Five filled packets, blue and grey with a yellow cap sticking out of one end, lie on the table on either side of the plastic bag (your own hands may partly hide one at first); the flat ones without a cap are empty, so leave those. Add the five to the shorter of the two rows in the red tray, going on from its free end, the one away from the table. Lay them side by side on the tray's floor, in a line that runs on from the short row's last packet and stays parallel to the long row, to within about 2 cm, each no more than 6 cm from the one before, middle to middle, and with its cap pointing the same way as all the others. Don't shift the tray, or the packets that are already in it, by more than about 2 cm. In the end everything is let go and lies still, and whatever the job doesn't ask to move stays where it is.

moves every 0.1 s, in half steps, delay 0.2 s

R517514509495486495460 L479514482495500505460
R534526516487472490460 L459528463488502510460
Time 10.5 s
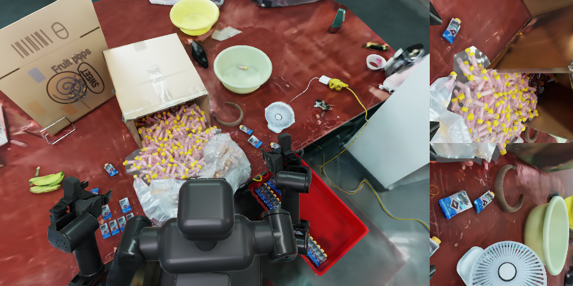C561 R571785406472556578594499535105e583780292 L387757345528558576594498467105e403769250

R565542525479460482460 L439550441482502513460
R576550531475450478471 L426566431479502515474
R586548530474450473485 L421572424479500515486e521456424
R581546527472450473493 L424572423480502513494e518452430
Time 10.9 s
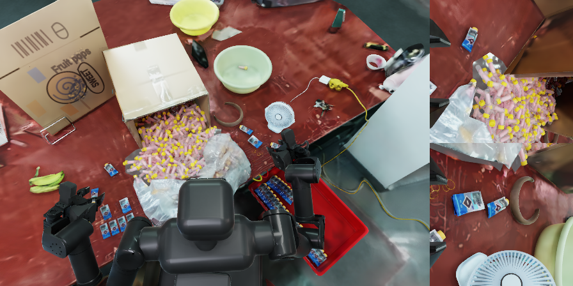C561 R580793410457569558579497561057e598770299 L376766335523569569593504464055e405764241

R565536525477462480500 L424570419480502511500
R549528524484474485500 L424568419482500509500
R522512516491486492500 L427566415485502508500
R507502507 L427564413487502506500e499460467
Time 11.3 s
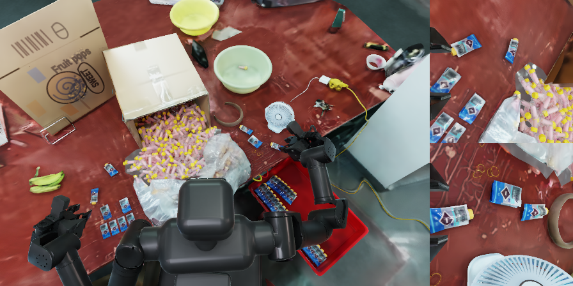C561 R593801414454583532557499582051e610756310 L361780320518579559592508461049e407757230

L425560411488502500500e490458474
L426556407488502498500
L430550407493502495500
L434546406497504491500
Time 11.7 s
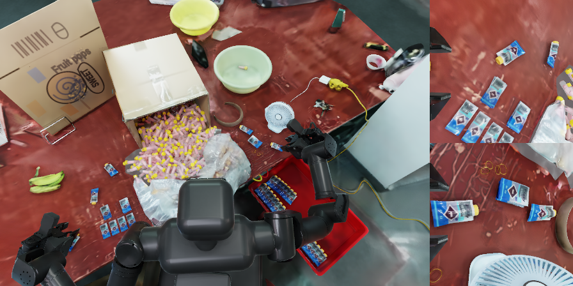C561 R594801415454584531555500583051e610753314 L346792302518584552590507457049e406751226

L453540429500502488500e467472505
L469536452502500488500e469474505
L486522473499502494500
L496510489
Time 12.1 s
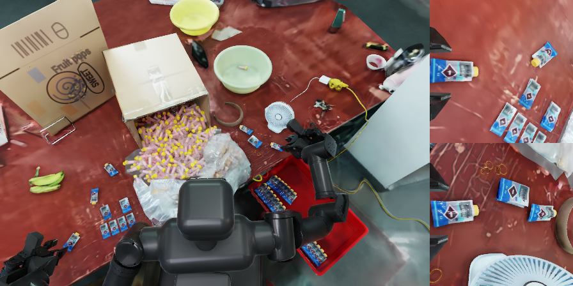C561 R594801415454584530555500583051e610753314 L336800289525582551589501454049e402747227

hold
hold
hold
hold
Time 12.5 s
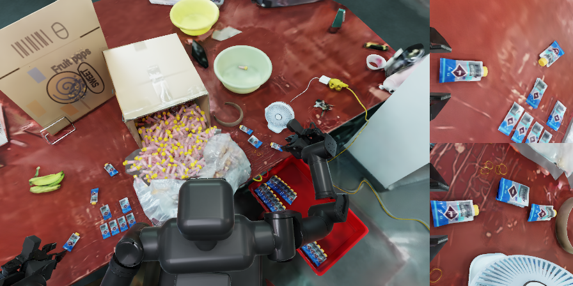C561 R594801415454584530555500583051e609754315 L336801287526582551589500455049e400747228

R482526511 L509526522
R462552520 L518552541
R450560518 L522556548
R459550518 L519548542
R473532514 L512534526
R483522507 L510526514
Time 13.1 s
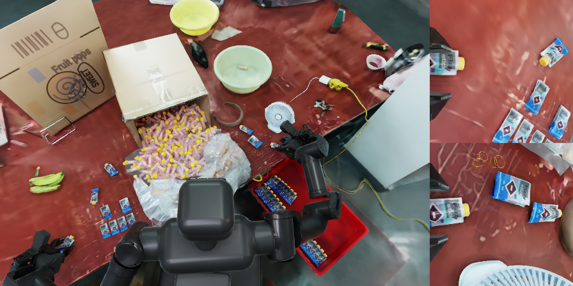C561 R587811419455584531556499583051e605757317 L339810295526582551589500454050e400750230

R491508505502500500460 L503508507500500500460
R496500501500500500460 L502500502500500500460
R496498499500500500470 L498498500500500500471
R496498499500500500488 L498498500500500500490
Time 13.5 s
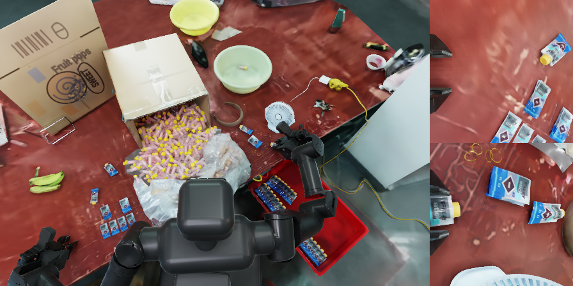C561 R585814420455584531556499583021e603759319 L340813297527582551589499454018e400751231

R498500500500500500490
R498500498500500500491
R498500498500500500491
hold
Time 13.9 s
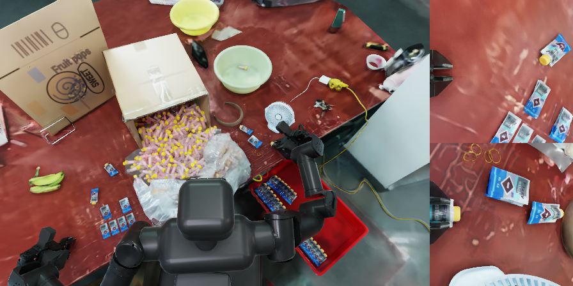C561 R585813420455584531556499583019e603759319 L340813297527582551589499454008e400751231

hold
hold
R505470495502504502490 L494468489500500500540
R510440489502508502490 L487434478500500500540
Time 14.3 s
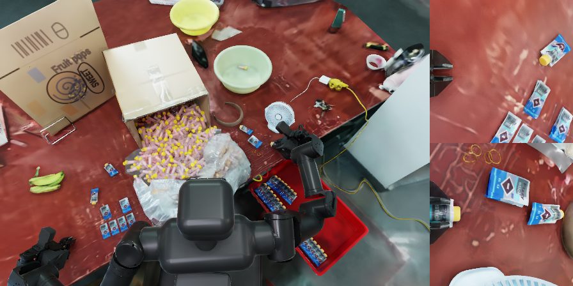C561 R584814420455584531556499583019e604759317 L340813297527582551589499454008e399750231

R535454457510528504490 L457440463498520498529
R555484424517546509490 L435462453497540493510
R568520392514556512490 L424482445498536500500e403448573
R571530386516562515490 L429492442499528506500e415452585
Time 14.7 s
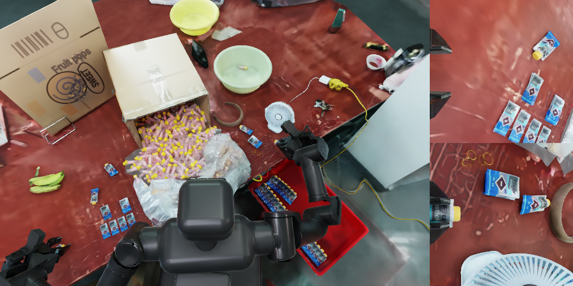C561 R591805413460579546571495570019e604762305 L333802291537582544579497439048e392745235

R572536384515566517490 L443502438496518510500
R572538384513568518490 L451506451502510514500
R569540388511570520490 L474508471501504508500
R569540390511570522490 L491504490
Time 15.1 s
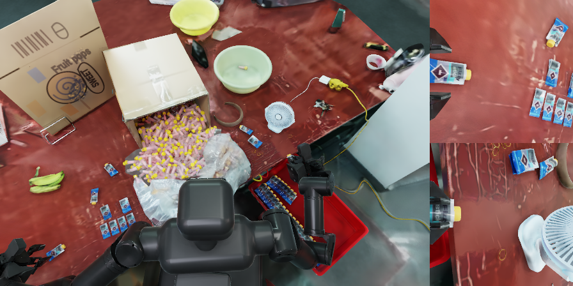C561 R606811392480569570596498529019e591774277 L321800281538584538567503425048e377738250

R562540395511568522490 L501504496
R561542401507566521490e401508449 Le499490494
R552542407502564523490e460484435 Le499488494
R552544405496560522490 L504506488
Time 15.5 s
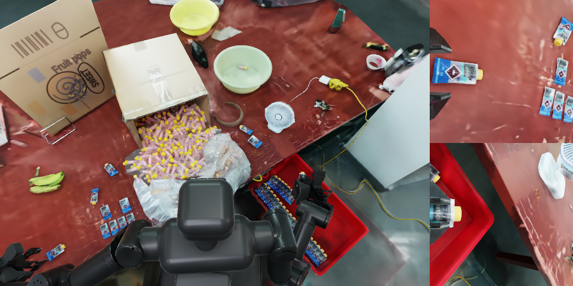C561 R619819372507562578597513480019e570780262 L319800281537584540568505427048e374737257

R544552402487560520490
R538560405477562518490e507476455
R504560438464548508490
R479560468452534498490
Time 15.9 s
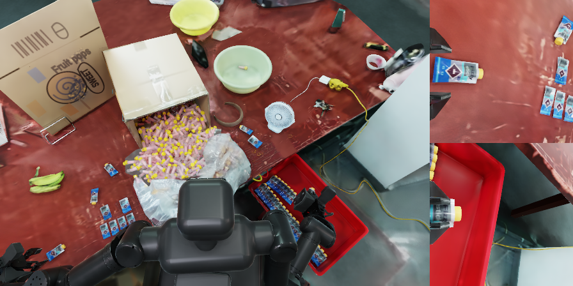C561 R629829353532571563574522437019e565778254 L320801280537585538567503426048e374736257

R457548515468516497490
R460542536482504497490e513512534
R474530520490500498490e514504514
R488510512 Le498490498
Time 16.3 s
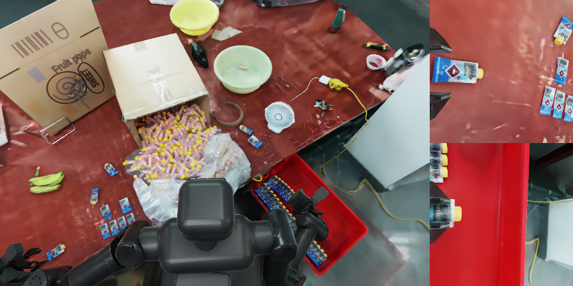C561 R625840349544583535562500422019e565780257 L320801280537585538567503426048e374736257

R497502504 Le498490498
R497500504 L503506492
hold
hold
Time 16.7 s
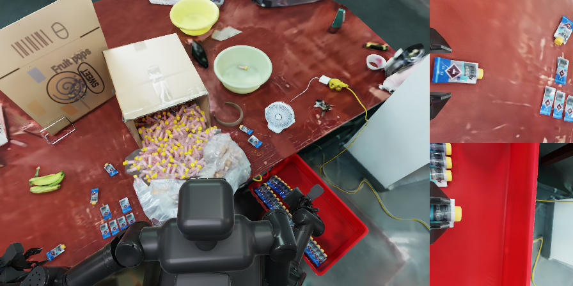C561 R624841350543583534563499422019e567780259 L320801280537585537567503426048e374736257

hold
hold
hold
hold
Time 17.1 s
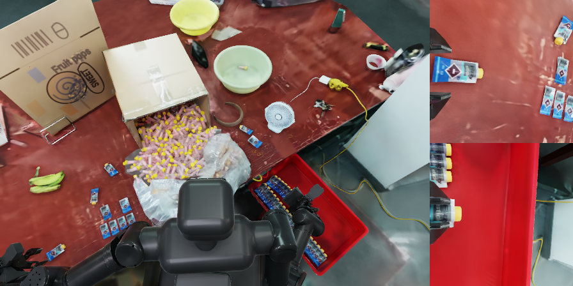C561 R623841351543583535563499422019e567780259 L320801280537585538567503426048e374736257

hold
R491524505 L512528512
R480546511 L522554524500502500500
R479564507 L529558519
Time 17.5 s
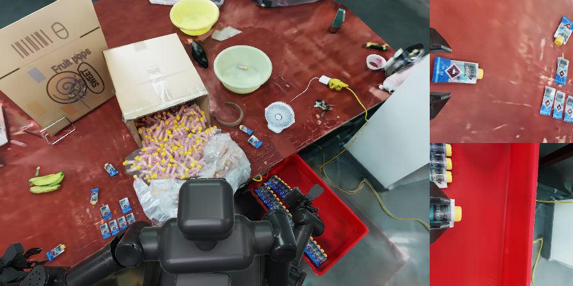C561 R623842351544583535563499422019e567780259 L320802281536585539568505427048e374736257

R487572504e527494498 L523548522500504498500
R494558497e537490494 L516534515
R498542489 L510522512
R497526493 L505508505500500500460
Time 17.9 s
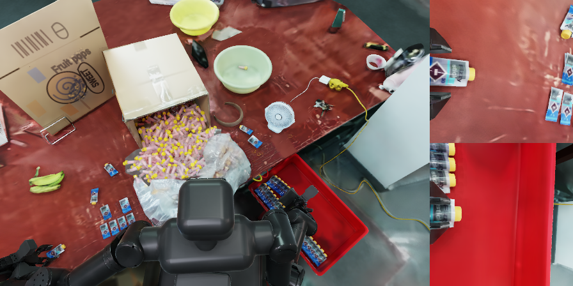C561 R621854353543583535563500422019e568780260 L325812285538585537566503425048e376739255

R501516496 L504500499500500500460
R502508500500500500514e536488492 L500498498500500500472
R502504500500500500513e544484489 L502500500500500500489
R501506494498498500510 L502500502500500500489
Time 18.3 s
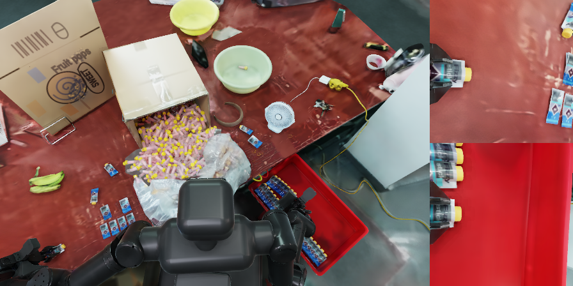C561 R620858353543583535562501422021e571779259 L325813285538585537566504425020e376740255

R497506491 L500500500500500500489e495492503
R499502496 Le495494505
L503504492
hold
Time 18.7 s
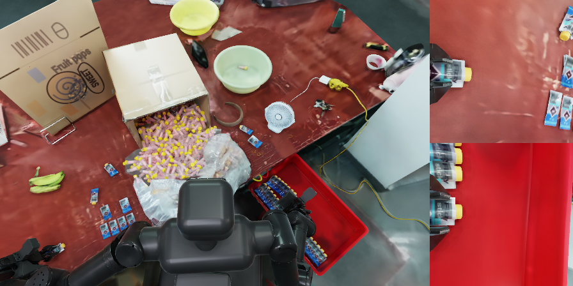C561 R621859353543583535563500423031e575778258 L325813286537585538566504425020e376739255

hold
hold
hold
hold
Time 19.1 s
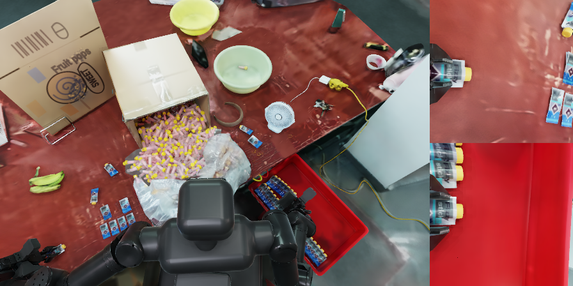C561 R620859352543584535563500422031e575778258 L325813285538585537566504425020e376739254

hold
hold
R500488500 L502466502
R500476500 L505432505502502498490
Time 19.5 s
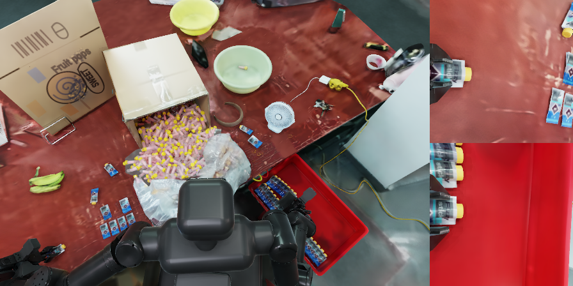C561 R620859352543584535563500422031e575777258 L325813285538585537566504425020e376736252

R504462501 L539414525508512491490
R504454499e535478482 L567412548515516484490
R502446502502500498517e542476479 L587426563519520483490
R496446501500498498517 L596440568521522481490
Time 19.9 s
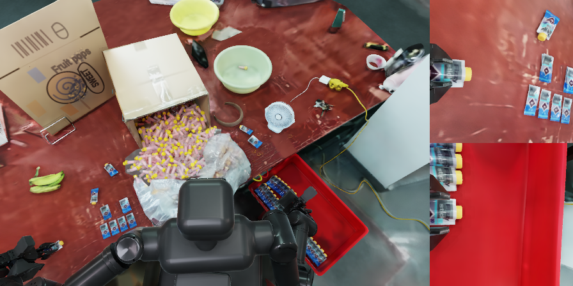C561 R620852352542584535562501422031e577776256 L332798291545580541563504422020e378728243

R482446509502500500512 L604452568523522482490
R479444517506504501500 L606458568523520482490
R470448519509504506500e510492491 L609464566523518482490
R466450521509504506500e516488490 L611468567523518484490
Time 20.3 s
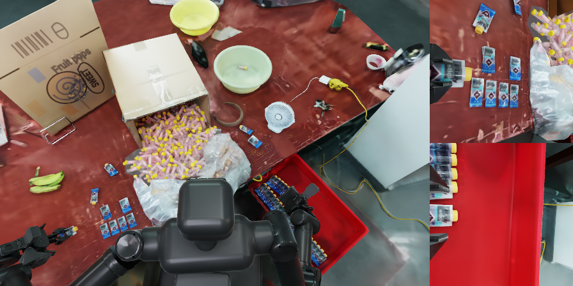C561 R617841354543583535562502421048e581773253 L353787305561565545552510415020e381725237

R465454518510502504500 L613474563523518485490
R458456521511502508500 L613474563525516486490
R458458519509504510500 L616476562522514487490
R460456522511504508500e511494498 L618478560522512487490
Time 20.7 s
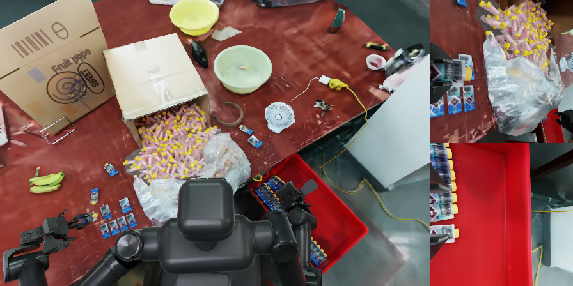C561 R610831358540583540559510420048e582772252 L375781319572550547543520412020e384727234

R460454524513504510500e517490497 L618482558522512489490e515536496
R454458519511502510500 L618484556520512491490e514542500
R456456519511502510500 L620482558521510493490
R454456519512502512500e506496499 L621482554521508493490
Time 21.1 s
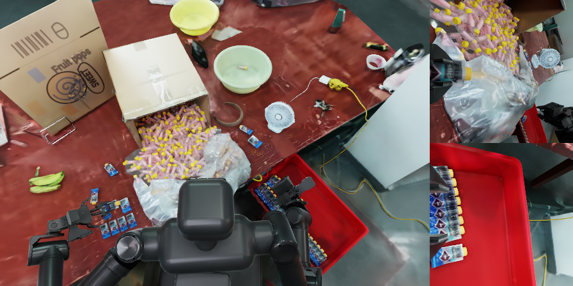C561 R602822362536582545555520419048e582772252 L399777331579537548539531413020e386732234

R458454519514502514500e514492498 L621486550519508495490
R457456515510500514500 L621488550517506497490
R457456515510502514500 L621486550516506499490e509548522
R457452517514502516500 L624488549518506501490e510554526
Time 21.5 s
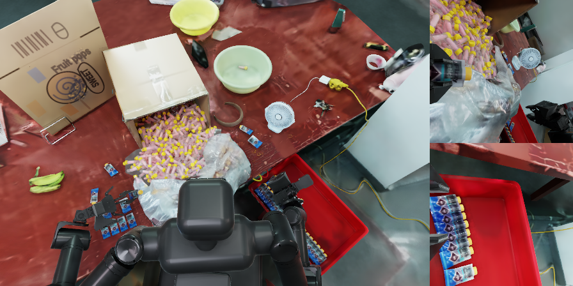C561 R593813365528581550551531420048e582772251 L423775343582528550536542417020e386739237

R457450515513502518500e516492501 L623486551518504501490
R461450514511502518500e526490500 L626488545516504503490
R458454511509500518500 L627490543515502507490
R460452510511500520500 L627490541515502507490
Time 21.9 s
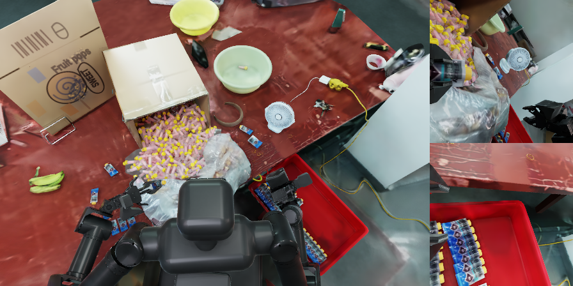C561 R584803368519580557545545423048e582772251 L448773354582524552534552422020e386748244

R462448512513502522500e510496500 L627490539513502508490e503554569
R466448511513502520500e516492501 L628492537513502510490e513566579
R460450508511500520500 L632488536513502510490
R461450506510500524500 L632490536512500514490
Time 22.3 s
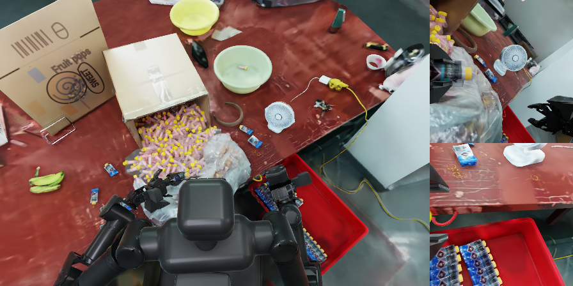C561 R576793370507577563536557426048e583771252 L473773363579526555530562428020e388758258

R464446508512502526500e510498504 L632488534510500516490
R468444507512502524500e515494505 L635490528508502515490
R465446504510500524500 L635492528509500518490
R465446504510500526500 L636498526507500519490e623556605
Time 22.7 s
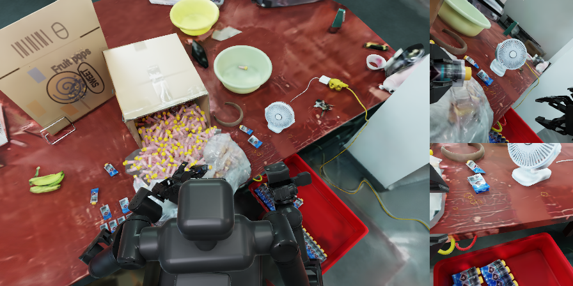C561 R568783371493572569524568431048e584771252 L498773372574532559523570433020e400773278

R471446505510502526500e505502507 L636502524505500521490e631540603
R475450506508502524500e513498508 L634506526504498525490
R477460504507500519500 L630510523504498527490
R479466507507500517500 L626512523502498527490
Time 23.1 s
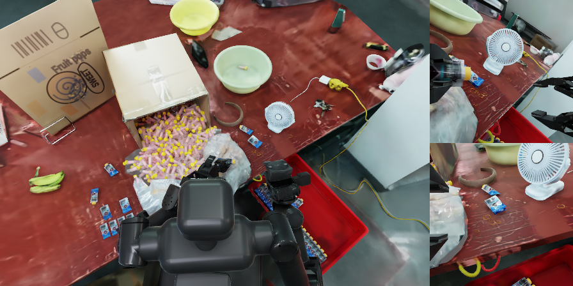C561 R561773372481566573509575434048e583772253 L524773379566541562513576436020e425782299

R484476512506502513500 L596514520500498522490
R488486514504502511500e514500512 L568512517501498516490e563470559
R492494509503500507500e521494508 L531510511501498508490e524480536
L510500504
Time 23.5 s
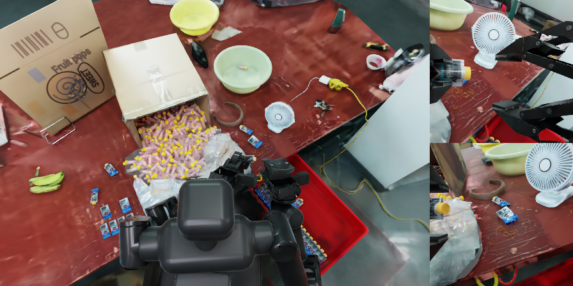C561 R557768374474561575500578437048e583773254 L545776383558551564502577436020e445780313

hold
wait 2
R492520527
R481544554
R479546555
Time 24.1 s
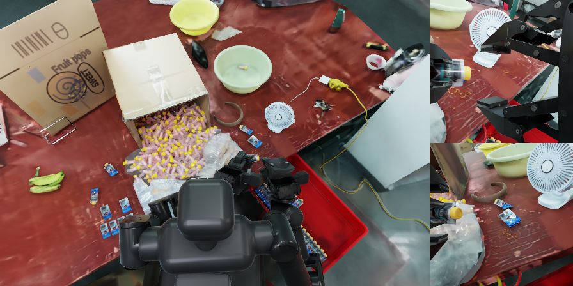C561 R557770375474560575501578438048e585773257 L546776383558551564501578437020e448778316

R480536545
R490520527500500500461
R494508511500500500461
R499500504500500500473e511496506
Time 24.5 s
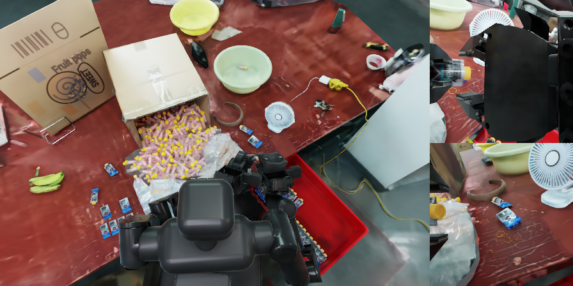C561 R553777384474561575501578437037e585776263 L546776383558551564501578437020e447778316

R500502502498500500490e512496504
R500500502500500500490
R500500502500500500490
hold
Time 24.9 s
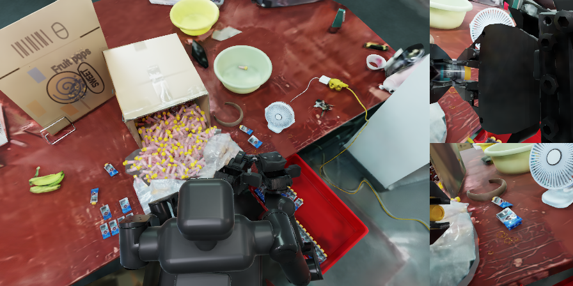C561 R553777385474561575501578437020e586776265 L546777383557551564501578437020e447778316

L502498500500500500522
L502498500500500500522
L500500500500500500517
L500502500500500500505
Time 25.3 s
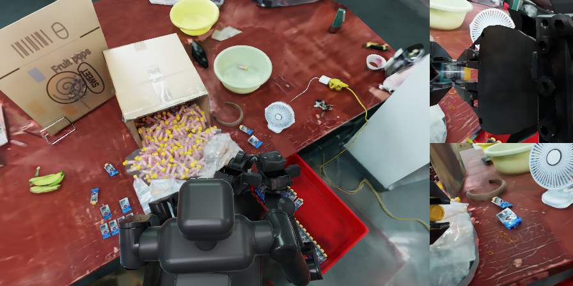C561 R553777385474561575501578437020e585776265 L546776383558551564501578437037e448778316

hold
hold
hold
hold
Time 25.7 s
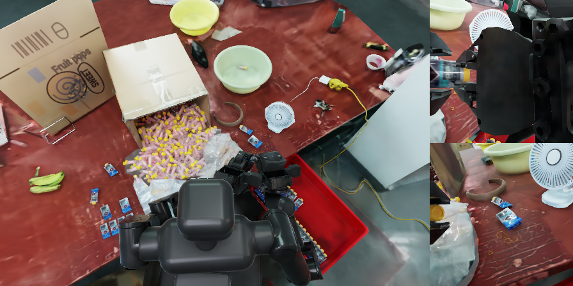C561 R553777385474561575501578437020e587775263 L546776383558551564501578437041e445778316

R529488484 L466496494
R557478471 L433492487
R589518474496498489490 L405478484493504495508
R603564480489494480490 L393468482484510489508e390494490
R602600482480494476490 L379468484476510484505e381492472
R593610487478492476490 L375478484471510481500
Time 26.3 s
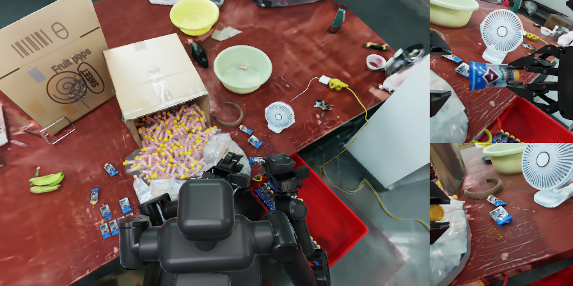C561 R566780380473564572508576435020e594769259 L528774380561553558501573432048e430778313

R585612488475490478490 L371488483468506483500
R585612486475490478490e539474521 L367494482468502485500
R584610481473488479490e538476527 L367500480469498489500
R586608480471488481490 L367504480469494491500
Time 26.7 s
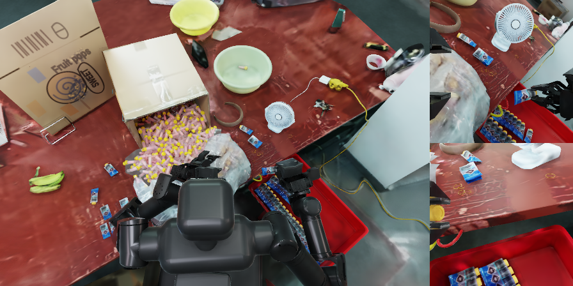C561 R583803378480579558525562425020e604761260 L503773375572557539503554416048e410776302

R587600474468486483490 L370506477471490493500
R589596466466484484490 L368512476472486497500
R594586457463482488490 L371514473474482500500
R598580449461482490490 L371514471476478500500
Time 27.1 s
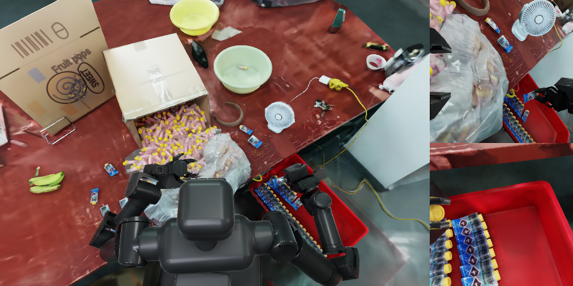C561 R601824372485592537540540417020e613754268 L476775369573562529510533406048e398773286

R601564438461480494490 L374518467478476500500
R599552427460478499490 L374520465479472503500
R598544421461478504490 L374520463481468503500
R591542418464480508490 L375520461483466503500
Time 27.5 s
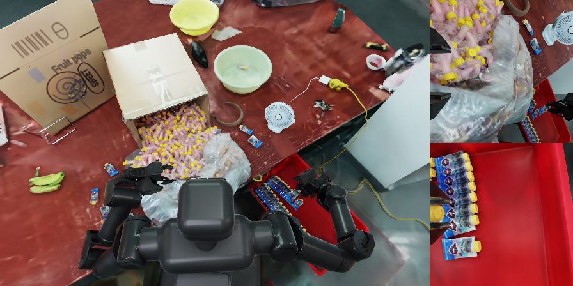C561 R619838358485599507554514417020e620747282 L450779362567567530526517405048e395770270

R559560449479488507490 L375522459483462503500
R527578484491496503490 L375524459485458506500
R497568504 L377524458487456504500
R494550509 L378524456489454502500e525482433
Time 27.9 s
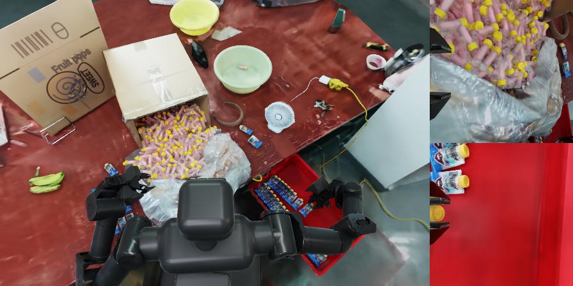C561 R632851345481597487563502423020e619747298 L425783354556573539550507414048e398767254

R496530510 L376526453491450503500e528482438
R495520505 L376528451491448503500
R497510504500500500514 L378528452494444501500
R496506501500500500512 L378528454496442499500
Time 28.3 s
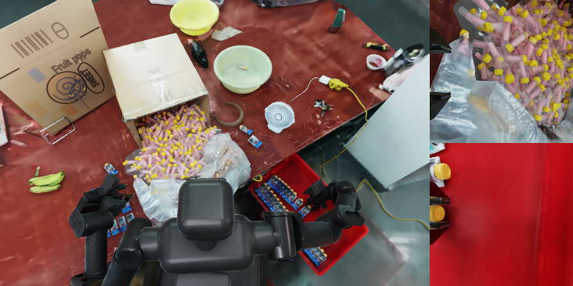C561 R632859346481597488563503422020e614752306 L400789345539577551577503436048e405766243

R498504500500500500509 L380530452498440498500
R496502499 L380530452500438498500
R496502497 L386530455503438496500
L389532458505440497500
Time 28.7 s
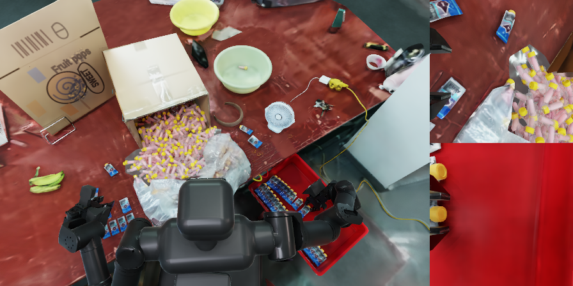C561 R632859346481597488563502422030e614752307 L374795335515578561597502474048e414768239

L415530472505454497500
L442528484505466495500
L472516495505484497500e503504507
L492506499e497496493
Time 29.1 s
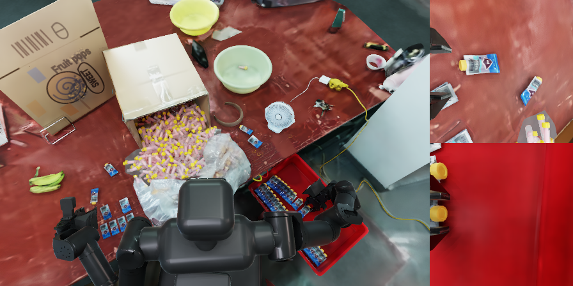C561 R632859346481597488563502422030e614752307 L356801329494575565600500509048e419773242

hold
hold
hold
hold
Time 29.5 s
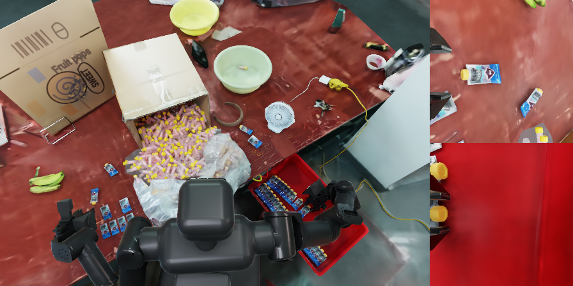C561 R632859346481597488563502422030e615751305 L355802329494575566599499511048e419773242

R500468500
R500438500
R491412507508490503520
R473400514513480506520
R448406530521466508513
R432420542527456508500
